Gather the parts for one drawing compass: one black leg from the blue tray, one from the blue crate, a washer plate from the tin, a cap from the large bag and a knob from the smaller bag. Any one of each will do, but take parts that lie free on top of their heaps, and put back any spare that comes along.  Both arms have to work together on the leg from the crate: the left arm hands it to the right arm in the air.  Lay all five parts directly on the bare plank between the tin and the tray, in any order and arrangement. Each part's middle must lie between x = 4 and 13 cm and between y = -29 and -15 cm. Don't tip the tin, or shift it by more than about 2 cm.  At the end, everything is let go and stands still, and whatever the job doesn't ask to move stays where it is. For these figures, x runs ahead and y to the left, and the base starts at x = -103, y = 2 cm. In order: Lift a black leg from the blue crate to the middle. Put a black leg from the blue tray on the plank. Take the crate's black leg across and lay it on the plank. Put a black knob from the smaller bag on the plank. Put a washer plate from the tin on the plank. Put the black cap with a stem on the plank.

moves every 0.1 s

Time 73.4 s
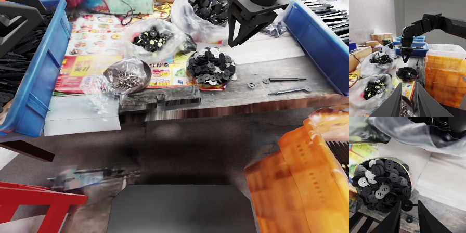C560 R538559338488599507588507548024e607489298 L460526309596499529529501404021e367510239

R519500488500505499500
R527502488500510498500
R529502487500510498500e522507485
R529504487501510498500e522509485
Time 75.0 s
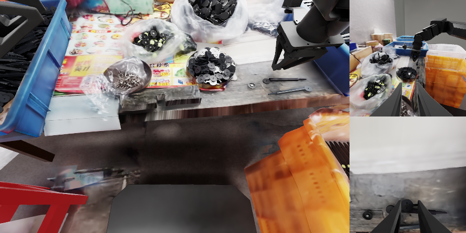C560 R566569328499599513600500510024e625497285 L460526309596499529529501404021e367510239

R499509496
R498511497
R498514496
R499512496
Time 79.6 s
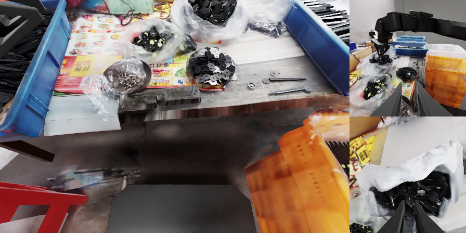C560 R527548374505593536597505475015e578493313 L460526309596499529529501404021e367510239

R499504504
R500501502
R500500502
hold
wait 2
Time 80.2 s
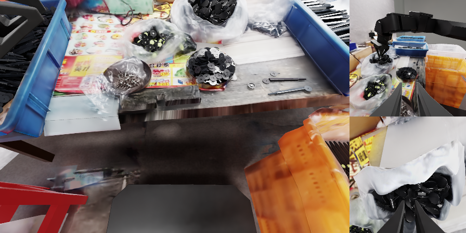C560 R527549375505593535596505474015e578494313 L460526309596499529529501404021e367510239

hold
hold
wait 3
R500502502
R500504503
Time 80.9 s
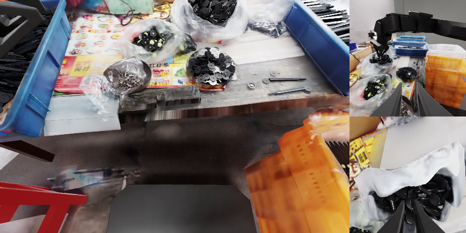C560 R527549376505593536597505474015e578494313 L460526309596499529529501404021e367510239

R501505502
R501508501
R501508502
R501508502
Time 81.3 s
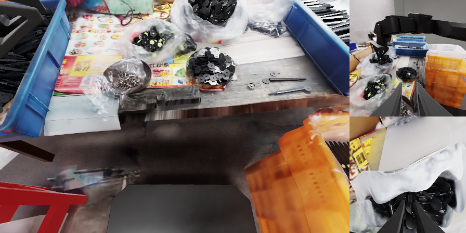C560 R527551377505593536597504474015e577495314 L460526309596499529529501404021e367510239

R501507502
R500507502
R500507501
R500508501
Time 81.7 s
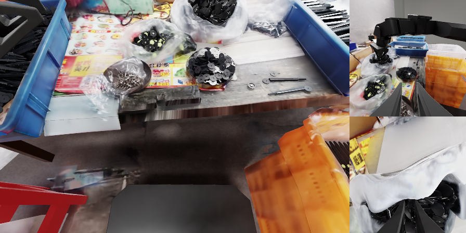C560 R528554378506593536597504474015e577497314 L460526309596499529529501404021e367510239

R500508502
R500506501
R499503500
hold
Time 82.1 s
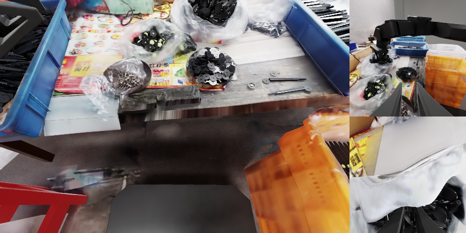C560 R528555378506593536596504474015e577498315 L460526309596499529529501404021e367510239

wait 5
R499501499499500500495
R499500499499500500495
R500500500500500500495
R500499500500500501495
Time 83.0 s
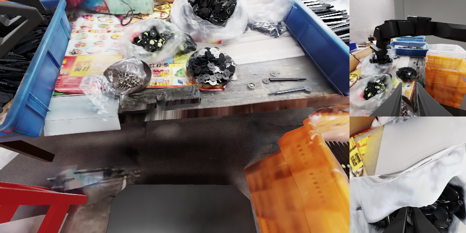C560 R528556378506593535596504474007e577498315 L460526309596499529529501404021e367510239

R500500499499500501495
hold
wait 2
R501495498500500500506
R500490497
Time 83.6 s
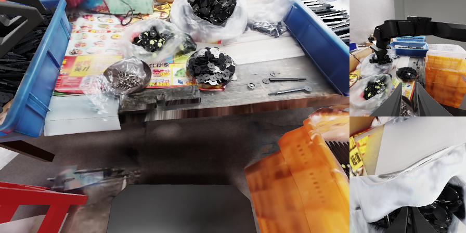C560 R527556378505594535597504474004e577498315 L460526309596499529529501404021e367510239

R500490498
R499490499
R499490499
R499490499
R499490500
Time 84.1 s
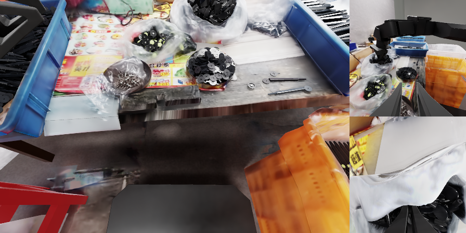C560 R527555377505594534597504474004e577498315 L460526309596499529529501404021e367510239

R499491500
R500492500
R500495500
R501497501
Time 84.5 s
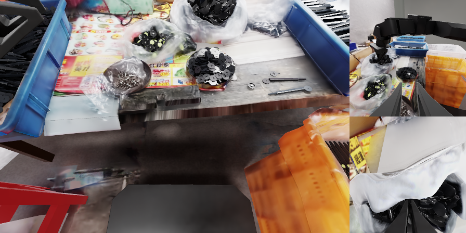C560 R527554377505593535597504475004e577497314 L460526309596499529529501404021e367510239

R501498501
R501498501
hold
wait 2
R502490497
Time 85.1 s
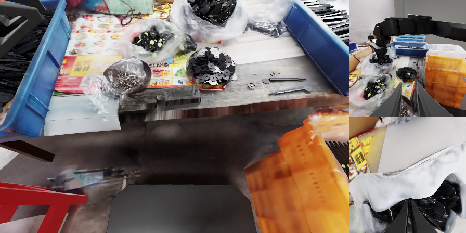C560 R527553377505594535597504475004e577496314 L460526309596499529529501404021e367510239

R503480494
R507476483498494499500
R510482472495487498500
R511493478496490497500
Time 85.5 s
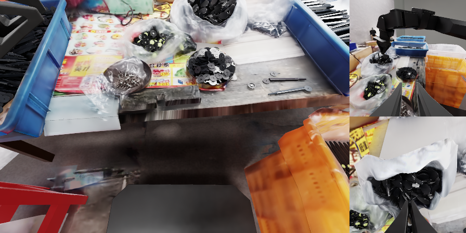C560 R530545370502595531598503483004e583489310 L460526309596499529529501404021e367510239

R511502476496490497500
R509508469494486498500
R509506471495488498500
R513506473495490498500
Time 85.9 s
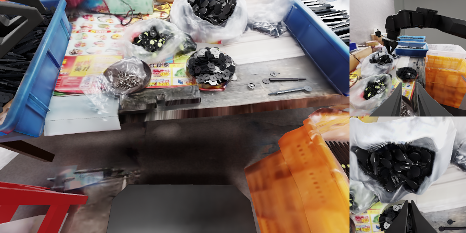C560 R534546360500597525600501498004e591486306 L460526309596499529529501404021e367510239

R511509468494486498500
R511509472495489498500
R513510473495489497500
R511512470494486497500
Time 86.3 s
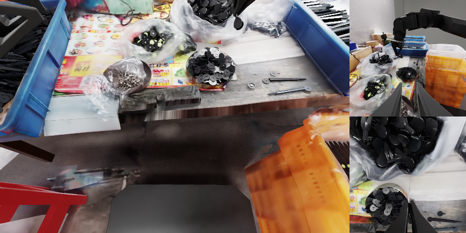C560 R538549349498599517599499515004e599486302 L460526309596499529529501404021e367510239

R512510474495489498500
R513512474495489498500
R513513471494487498500
R512512475495489498500
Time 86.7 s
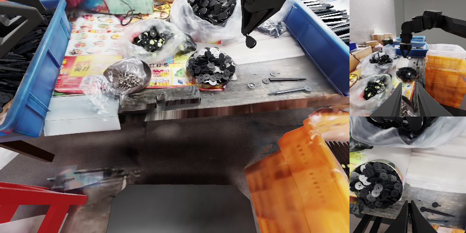C560 R543554339498600508595500531004e606486298 L460526309596499529529501404021e367510239

R512516479496490498500
R510519480495488498500e507499495
R511522479494489497500e506499496
R508512488497495497500
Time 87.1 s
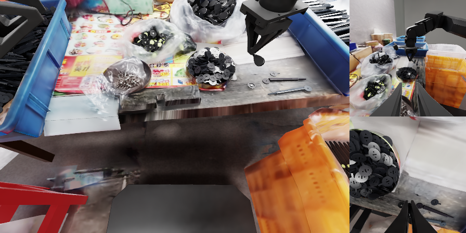C560 R546560331499600501590500544004e609487295 L460526309596499529529501404021e367510239

R502510495
R501513497
R501517495499498500500
R502519494497498500500
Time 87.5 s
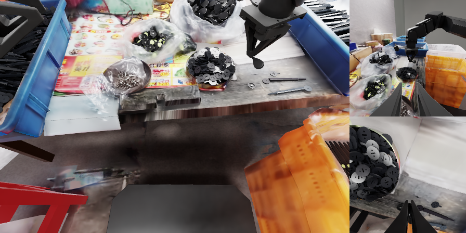C560 R547562331499600502589500546004e610487295 L460526309596499529529501404021e367510239

R502519494497499499500e497505504
R501514496e496502504
R500511496
R498510498
